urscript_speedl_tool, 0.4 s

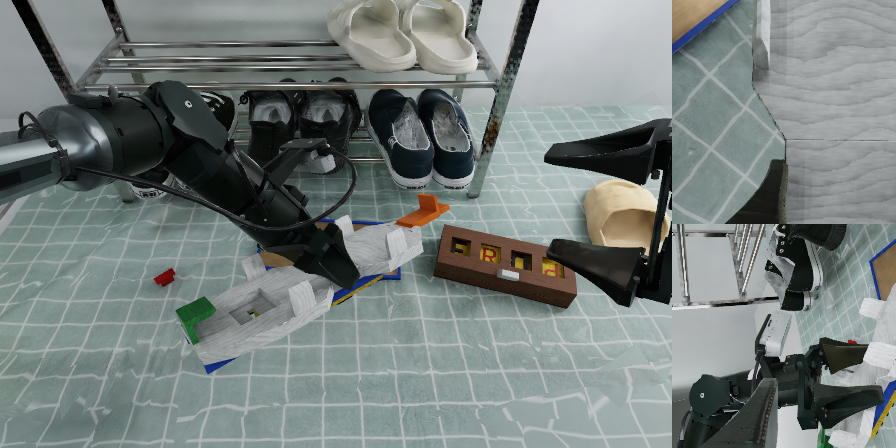R 190 241 251, -72 34 60, 29 94 -19, 94. L -11 369 289, 61 79 -7, 55 -48 -69, 76. Camera 527, 0 72 69, 100 0 0

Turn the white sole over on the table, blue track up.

speedl(in_tool([-0.050, -0.068, 0.004, 0.21, -0.22, 0.62]), a=5) # right
rq_move(0) # right
speedl(in_tool([0.044, 0.052, -0.024, -0.25, 0.18, -0.63]), a=5) # left
rq_move(121) # left
